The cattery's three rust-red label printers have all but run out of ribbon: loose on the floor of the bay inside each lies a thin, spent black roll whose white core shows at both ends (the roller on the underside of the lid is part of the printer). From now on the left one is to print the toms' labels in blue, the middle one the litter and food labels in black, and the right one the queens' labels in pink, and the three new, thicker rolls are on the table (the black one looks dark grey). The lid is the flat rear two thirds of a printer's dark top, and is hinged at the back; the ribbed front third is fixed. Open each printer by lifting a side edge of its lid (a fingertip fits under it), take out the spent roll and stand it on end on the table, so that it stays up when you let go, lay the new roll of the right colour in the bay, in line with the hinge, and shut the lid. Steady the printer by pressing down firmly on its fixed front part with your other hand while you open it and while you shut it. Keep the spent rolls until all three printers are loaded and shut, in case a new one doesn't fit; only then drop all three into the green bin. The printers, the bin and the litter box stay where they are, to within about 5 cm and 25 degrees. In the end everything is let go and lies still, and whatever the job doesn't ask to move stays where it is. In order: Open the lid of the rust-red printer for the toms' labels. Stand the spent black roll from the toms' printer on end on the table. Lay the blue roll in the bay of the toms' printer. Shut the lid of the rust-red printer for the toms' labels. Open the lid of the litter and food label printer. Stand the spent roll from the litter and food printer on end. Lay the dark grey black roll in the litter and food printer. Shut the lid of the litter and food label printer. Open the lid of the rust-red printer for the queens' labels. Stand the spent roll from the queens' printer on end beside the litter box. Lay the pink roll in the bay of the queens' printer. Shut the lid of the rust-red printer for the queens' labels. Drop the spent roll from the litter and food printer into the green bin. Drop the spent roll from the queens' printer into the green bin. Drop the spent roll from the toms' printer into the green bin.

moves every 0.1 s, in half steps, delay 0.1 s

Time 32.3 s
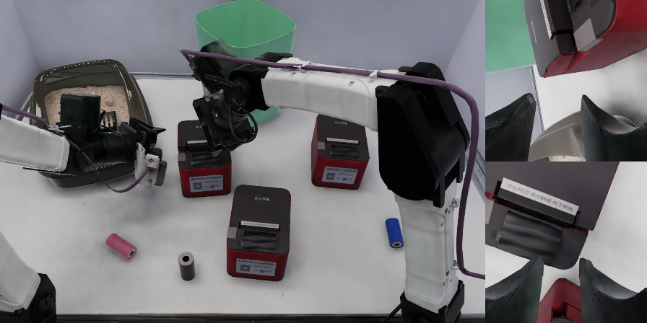C546 R489647399475582552590499544033 L462649406579539547482589457037

R494558497493500493500 L512488511554528492500
R498562493490500490500 L512488511549526494500
R505570488488500489500 L516492512538520494500
R511570483487500488500 L517500511525514496500
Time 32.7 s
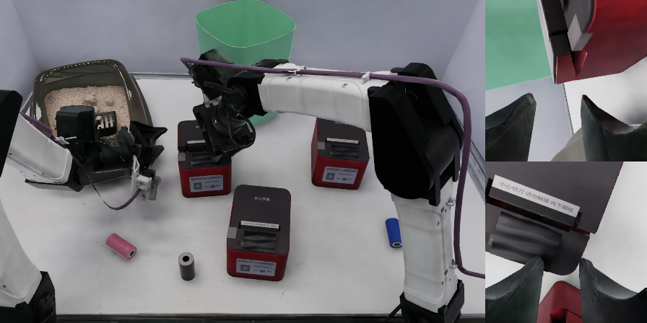C546 R489651399477583550590498544033 L463650408585527545480596479037

R512570481485500486500 L519504509517510497500
R515576478484500485500 L517510508511508497500
R518580475482500484500 L516514507507506498500
R520586475481500482500 L516516507504506498500
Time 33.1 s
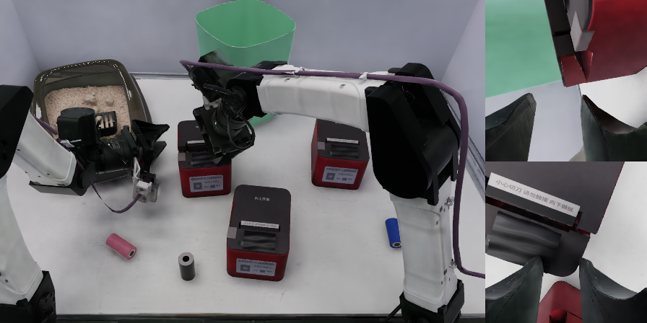C546 R489651399477584550590498544033 L464649409586523545481597488037

R523590472480500481500 L519514506
R524596471478500480500 L520516508
R527600468477500478500 L520518508
R527602468477500478500 L517514511
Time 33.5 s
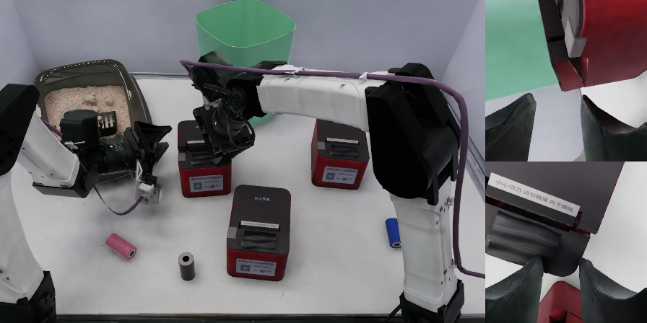C546 R489651399477584550590498544033 L465650409587522544481598490037

R527602468477500478500 L512510511
R527602468477500478500 L509506511
R527602468477500478500 L508506512
R527602468477500478500 L508506512
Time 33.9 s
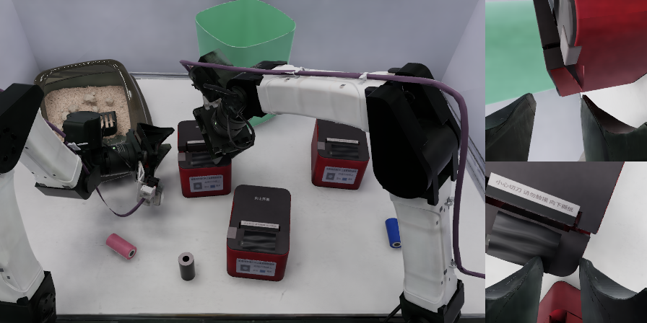C546 R489651399477584550590498544033 L466651409587522543481598490037

R527602468477500478500 L508508512
R527602468477500478500 L506506511
R527602468477500478500 L505500510
R527602468477500478500 L503494506
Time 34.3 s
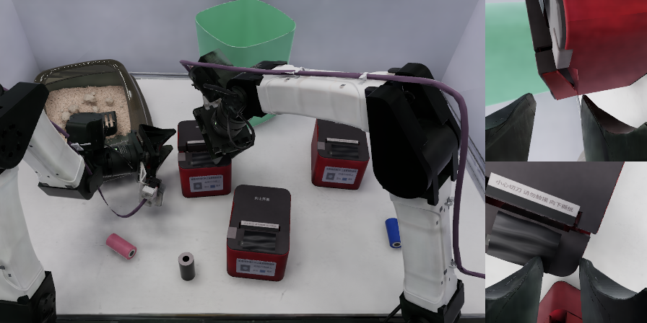C546 R489651399477584550590498544033 L467653410588522543481598490037

R527602468477500478500 L500496503
R527602468477500478500
R527602468477500478500
R527602468477500478500
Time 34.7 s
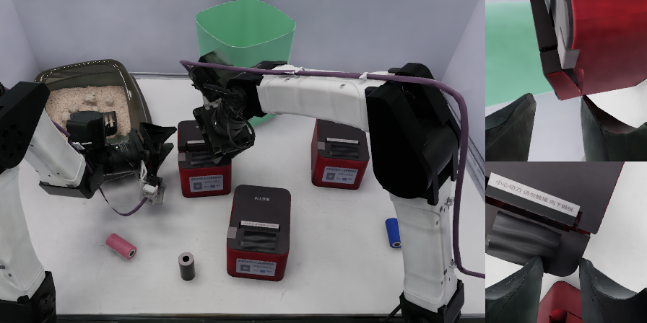C546 R489651399477584550590498544033 L467652411588521543481598491037

R527602468477500478500 L507502496
R527602468477500478500 L514502494499504499500
R527602468477500478500 L512502492
R527602468477500478500 L512502492
R527602468477500478500 L512502492499504501500
R527602468477500478500 L517502491
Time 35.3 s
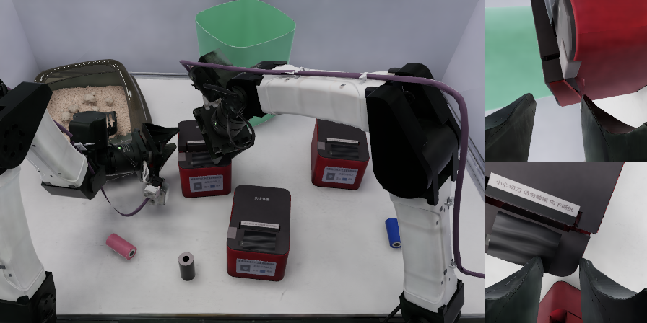C546 R489651399477584550590498544033 L469652410589521541481598491037

R527602468477500478500 L517502491499504501500
R527602468477500478500 L517502491499504501500
R527602468477500478500 L512502492
R527602468477500478500 L507502496
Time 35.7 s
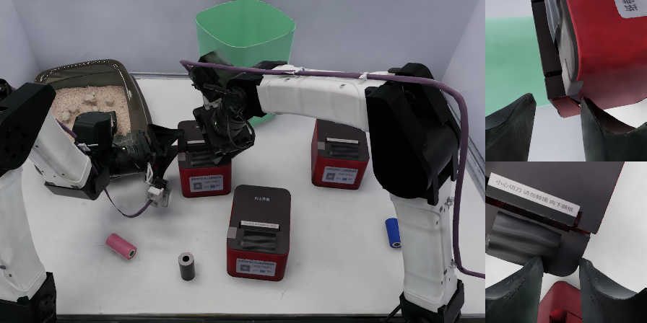C546 R489651399477584550590498544033 L472652408590521539481598491037

R527602468477500478500 L503502497
R527602468477500478500
R527602468477500478500
R527602468477500478500
R527602468477500478500
R527602468477500478500
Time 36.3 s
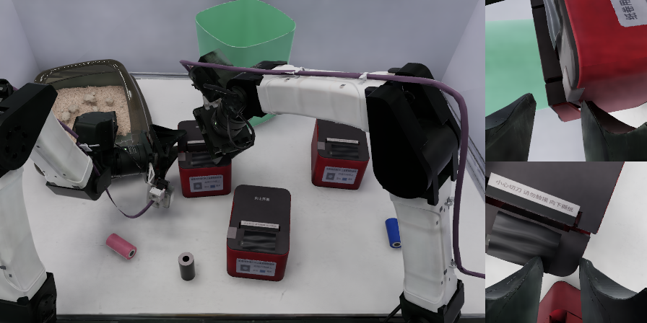C546 R489651399477584550590498544033 L472652408590521539481598491037

R527602468477500478500
R527602468477500478500 L506498500
R527602468477500478500 L511494502499500499500
R527602468477500478500 L509486508491498495489
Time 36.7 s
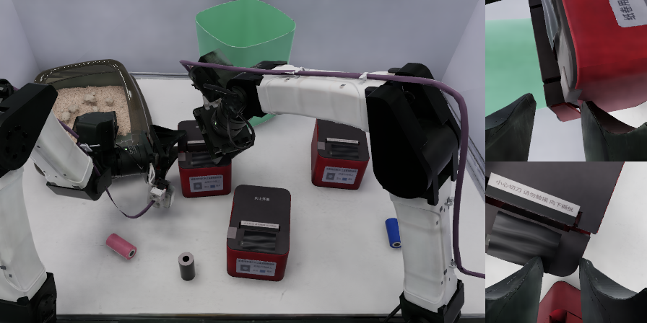C546 R489651399477584550590498544033 L473652408590522539481598491037

R527602468477500478500 L503478514485496489489
R527602468477500478500 L497470521478494485483
R527602468477500478500 L492464523474492481490
R527602468477500478500 L491464522465492479493
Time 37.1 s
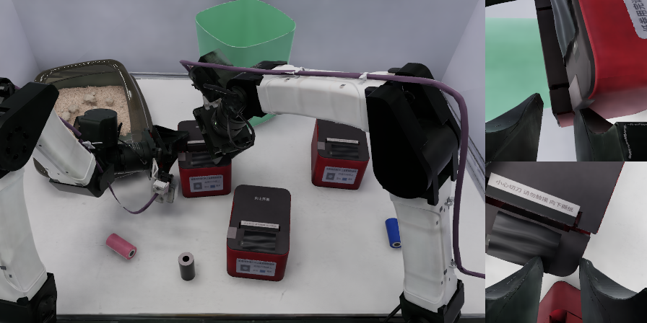C546 R489651399477584550590498544033 L474652409590521538485597482022

R529602466477500478500 L492458523462492479500
R527602468477500478500 L492452526460492476500
R527602468477500478500 L492452526457492476500
R527602468477500478500 L492458523455494475500
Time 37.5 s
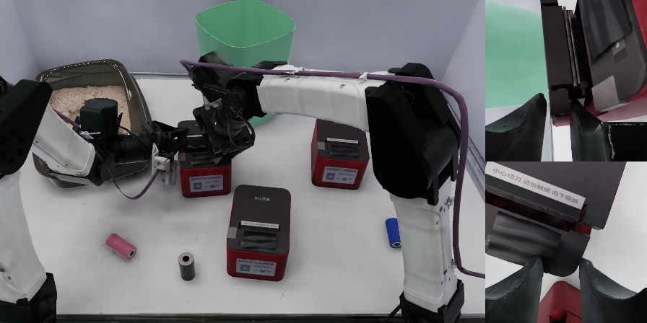C546 R489651399477584550590498544033 L474649412590522539494592462018

R529602466477500478500 L492466520454494476500
R527602468477500478500 L491468522453496478500
R527602468477500478500 L491470524451496476500
R527602468477500478500 L491470524451496476500
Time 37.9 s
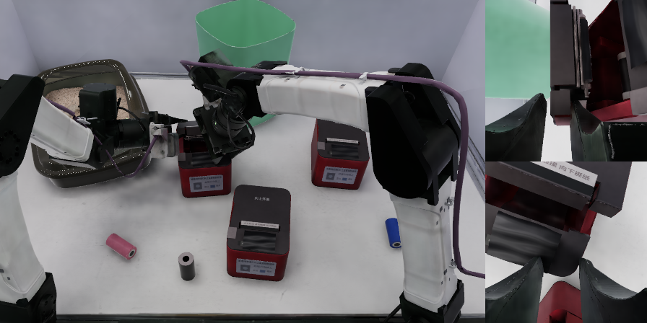C546 R489651399477584550590498544033 L473647416590522538505581441018

R527602468477500478500 L491474522451496476500
R527602468477500478500 L492478523451498476500
R527602468477500478500 L491482524451498476500
R527602468477500478500 L492484526451498476500
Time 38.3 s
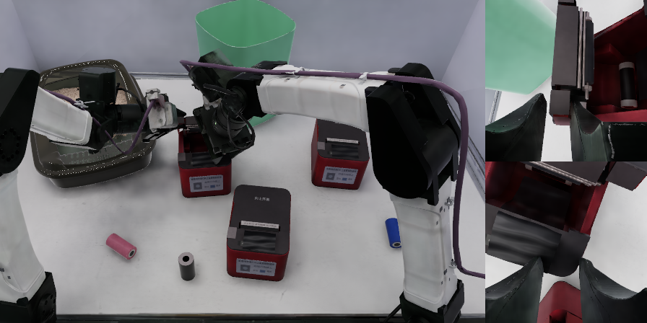C546 R489651399477584550590498544033 L473645419590523537515563423018

R527602468477500478500 L492486523451496476500
R527602468477500478500 L492488523451496476500
R527602468477500478500 L492490523451496476500
R527602468477500478500 L492492523450498478500
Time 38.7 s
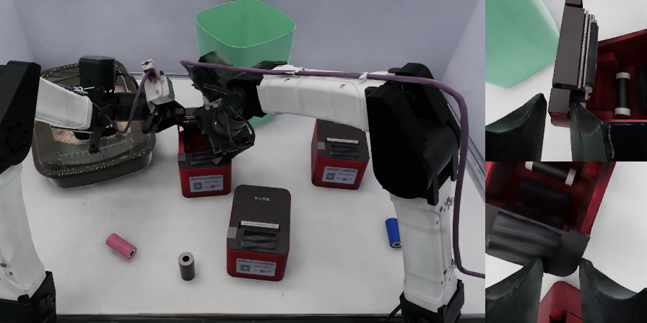C546 R489651399477584550590498544033 L472644423591523535524540412018

R527602468477500478500 L494492521450498478500
R527602468477500478500 L495494520451498479500
R527602468477500478500 L495496517453498478500
R527602468477500478500 L495496514458498480500
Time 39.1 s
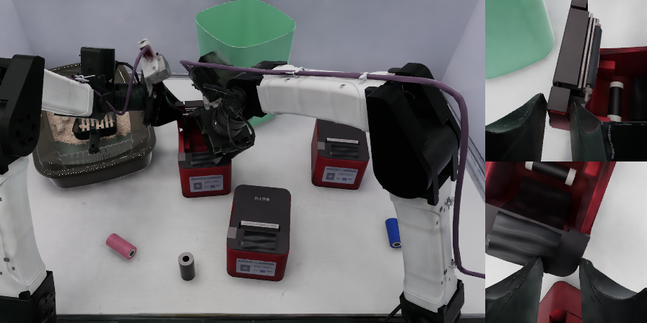C546 R489651399477584550590498544033 L472644427591524533530515406018

R527602468477500478500 L495496512464500483500
R527602468477500478500 L495494509474500487500
R527602468477500478500 L495494509483502489500
R527602468477500478500 L495494509491502492500
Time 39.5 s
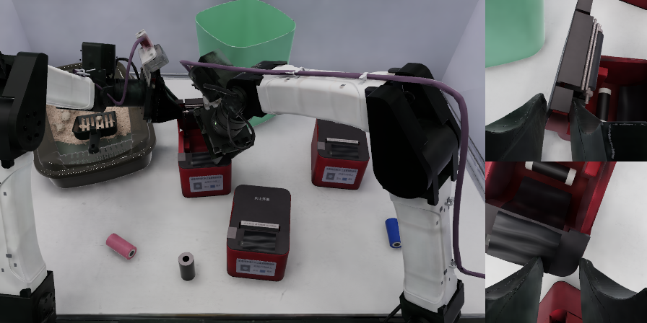C546 R489651399477584550590498544033 L472645428592524531533496406018

R527602468477500478500 L495494509496502493500
R527602468477500478500 L495494509497500494500
R527602468477500478500 L493492510
R527602468477500478500 L479486502501504496519
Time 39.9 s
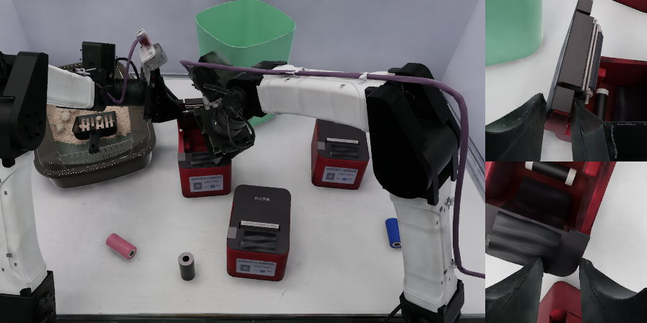C546 R489651399477584550590498544033 L472645428592524530532493406019

R527602468477500478500 L466478496506506497519
R522586474481500482500 L446470491514508500514
R513570480485500486500 L434470482517510502500
R501546490493500493500 L451468462516514512500
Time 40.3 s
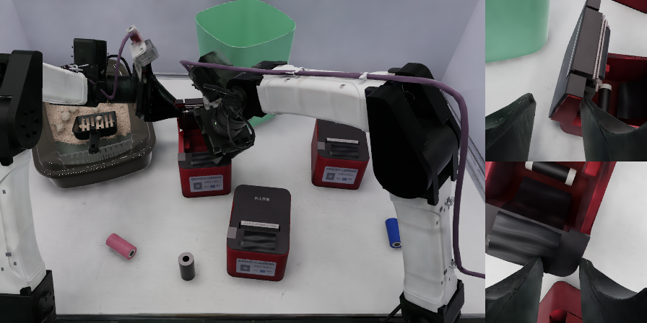C546 R489651399477584550590498544033 L467644429593523530533492406038

R490520502500500500500 L471460446515516522500
R489516503 L492460444512516522500
R491488497503498503500 L503462435508516527500
R496458493506498505500 L508474433501514534500
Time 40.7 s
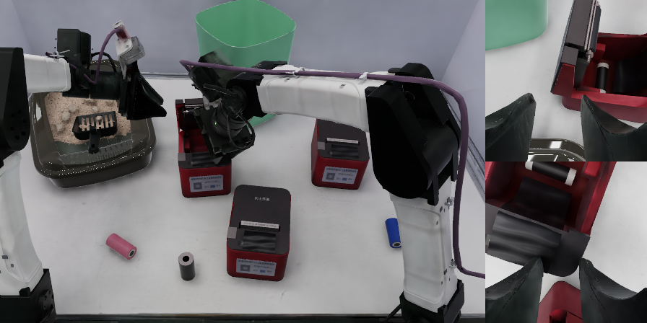C546 R489651399477584550590498544033 L461640426592528528530498405038

R497442489507496507500 L512484432497512535500
R515432470512490511505 L521478443496512540500
R532434454515482514505 L525470452496512543500
R541450445515478511500 L523466464497512541500
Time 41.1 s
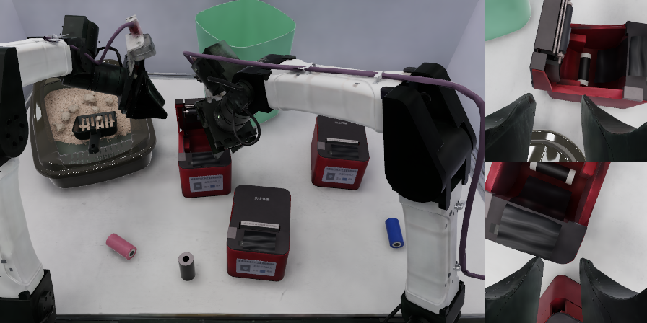C546 R491645396475582552589499545036 L463636420588542523525499403038

R535458448516474512500 L530480465495514547500
R524464457516472515500 L531504464488512551500
R512484473512478511500 L520522467487510543500
R502486480510480510505 L520548467482510546500
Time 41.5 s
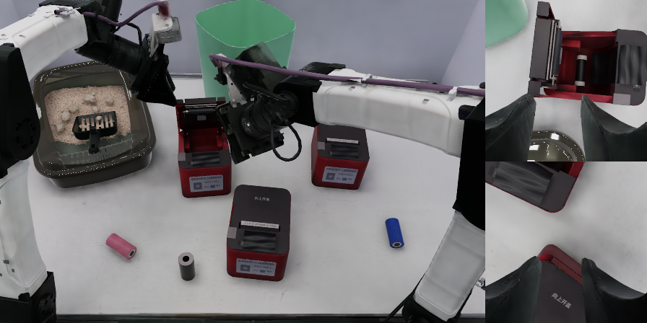C546 R501638386467577554585499553037 L470628418580557519520505402038

R493488490509482508505 L513564468480510547500
R493498493506486508500 L508552477486508542500
R490498496504488507500 L508550477490510534500
R486496503504492507500 L502544474493508529500
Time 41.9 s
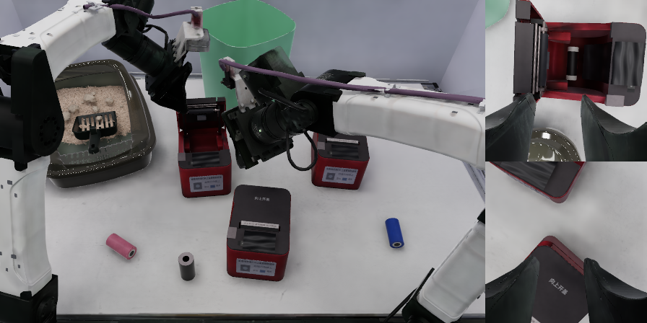C546 R502636383462575555582500557042 L475633417569571513517501401038

R486498506503492506500 L499540483495508526500
R486500506502494504500 L500538486495508523500
R487502505502494504500 L501534487496508519500
R489502506 L502530486496508516500
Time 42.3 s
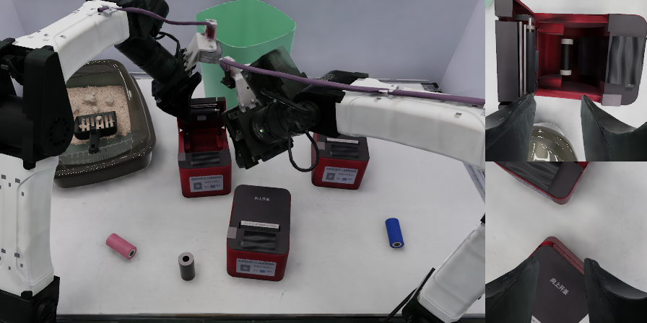C546 R502636383460574555581500559042 L476638415562578510516500401038

R493504504 L501528487496508516500
R497506503 L504528487496508516500
R499506501 L502526489496508513500
R500506500 L500522486496508510500
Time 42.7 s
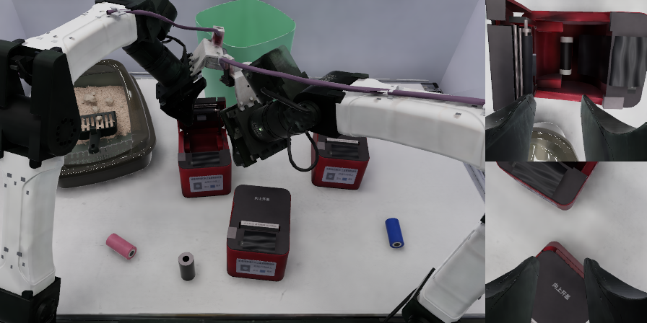C546 R500635383458572555580501560042 L477640415558581509515500401038

R501506501 L497516486497508509500
R501506501 L495512487499506507500
R501506501 L497510489499508507500
R500506500 L497510489497508506500
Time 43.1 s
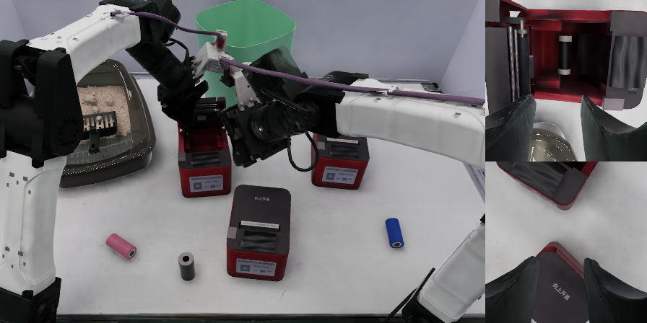C546 R501636384458572554580501560042 L477642415557582508515500401038

L498510487499506504500
L500508492500506503500
L500506494
L498506496
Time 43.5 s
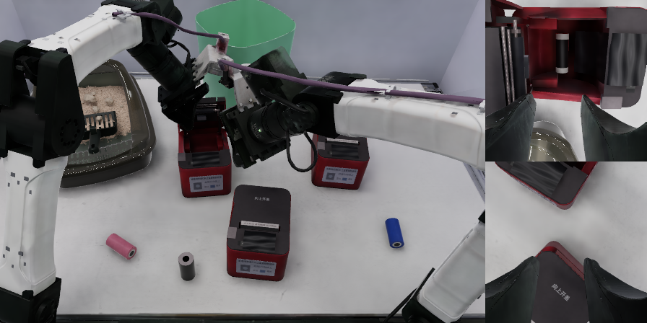C546 R501636384458573554580501560042 L477642414556583507512500401038

L497506494
L497506494
L498504496
hold
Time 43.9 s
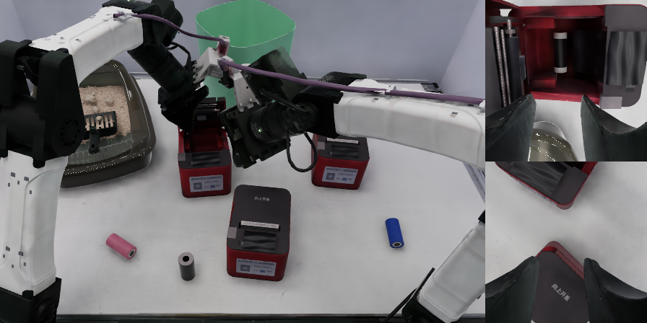C546 R501636384458573554580501560042 L477643414555583506511499401038

L500496500
L500496500
L500496500
L500494503
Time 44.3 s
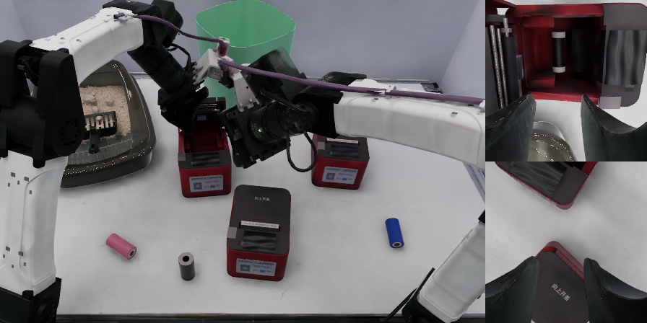C546 R501636384458573554580501560042 L476644413555583505511499401038

L500492503
L500492503
L500492503
L500492503
L500492503
L500492503
L500492503
L500494503
L503504503500500506500
L504516504500500511500
L507538504499500521500
L513556504497502530500
L514584505494502538500
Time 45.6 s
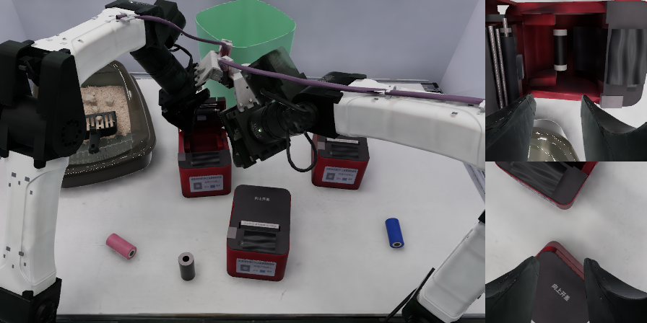C546 R501636384458573554580501560042 L477644414551586506511501401038

L512608505492500544500
L499620499489498539500
L490610499490496531500
L487582502494496521500
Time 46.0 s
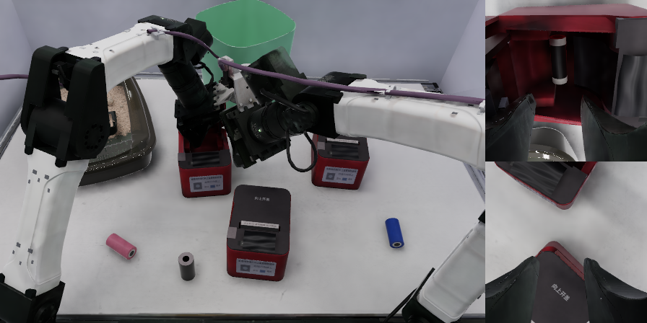C546 R501636384458573554580501560042 L480656414537593504508501400038

L487576502495496514500
L490578496493496513500
L491576492492498512500
L494572492490498510500
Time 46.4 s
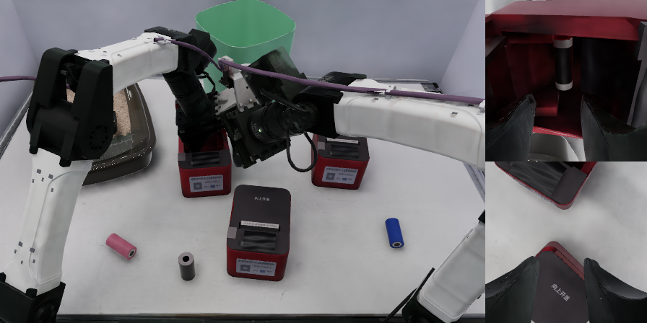C546 R501636384458573554580501560042 L479661415533594505509503400038

L495568490492498509500
L495566490492498509500
L495560487490498507500
L497556489490500507500
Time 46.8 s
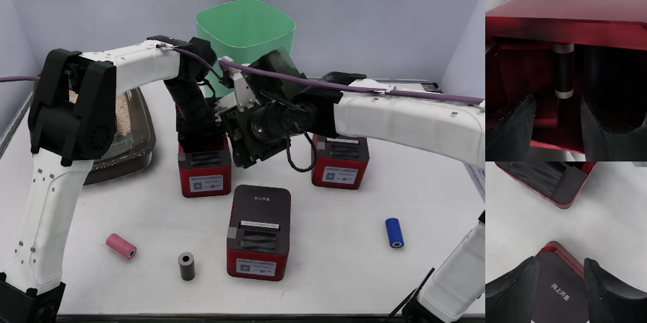C546 R501636384458573554580501560042 L478665415532595506510503401038

L497558489490500507500
L494564486489500509500
L494562483489500509500
L494556483489500509500
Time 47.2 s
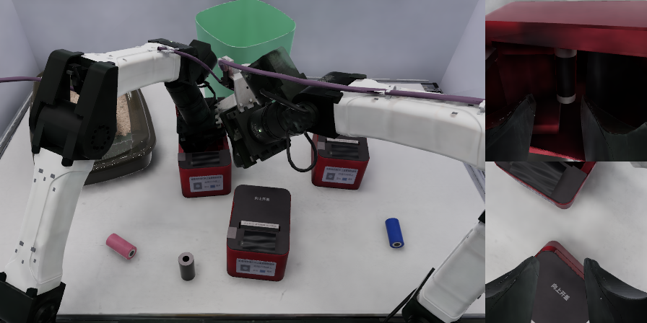C546 R501636384458573554580501560042 L478667415532595506510503401038

L495550485489500509500
L495544487490500507500
L497546486490500507500
L497544486490500507500
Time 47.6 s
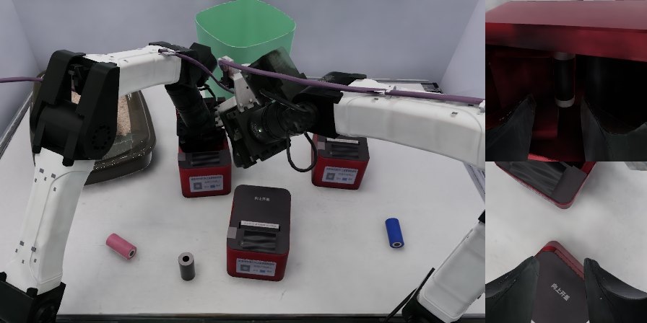C546 R501636384458573554580501560042 L478668415531595505510503401038

L495540487490500507500
L495526487493500507500
L500500500500500500500
hold
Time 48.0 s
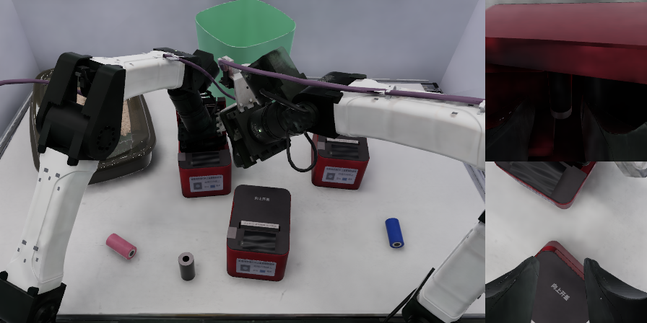C546 R501636384458573554580501560042 L478672414529596503509501400038

L500498500
hold
L500498500500500500462
L500498500500500500462
L499498501500500500476
L499498501500500500482
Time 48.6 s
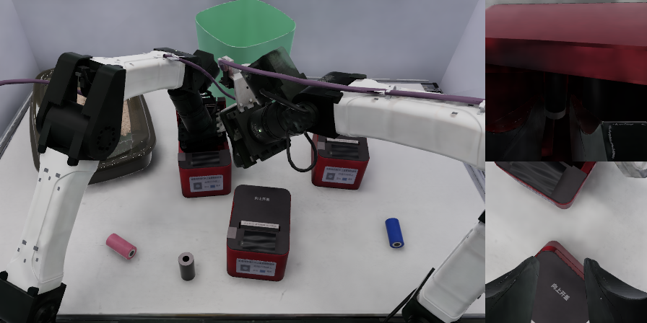C546 R501636384458573554580501560042 L478672414529596503510500400018

L500498500500500500482
L499498501500500500482
R504494504497502506500 L500480500
R510488510493502510500 L501462499
R518482516489504517500 L503434500500500494490
R522472520484506526500 L504406501500500492490
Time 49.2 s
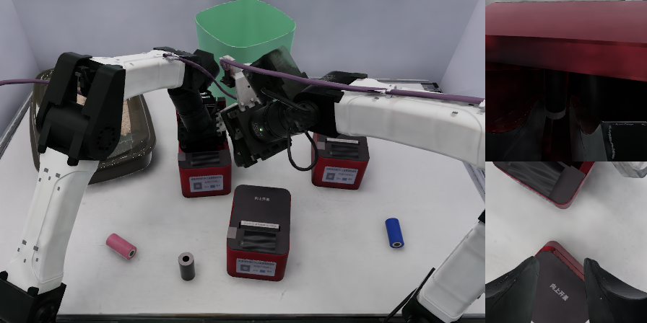C546 R502636385458573554580502559042 L478671414529596502510500400018

R513472512487504523500 L504416501501500490490
R509464508485502527500 L504406496501500484490
R507460507484500532500 L504398490499500480490
R510460510483500533500 L505388494502500477490
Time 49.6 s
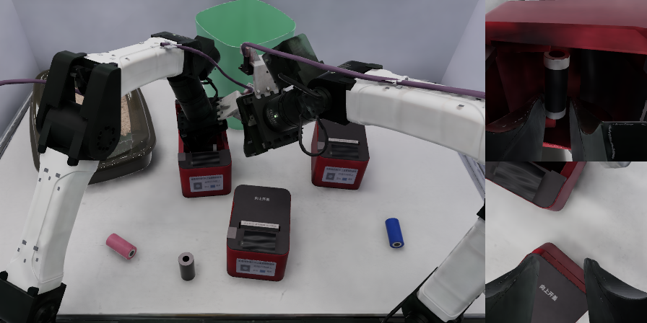C546 R506635389455573551583512555042 L479664414530595501509499400018

R517456514483504536505 L508366500506500470490
R515452511481502537505 L508356497507500466490
R509454505483500536500 L508364491507500466490
R510450510481500537500 L525368479507504457490
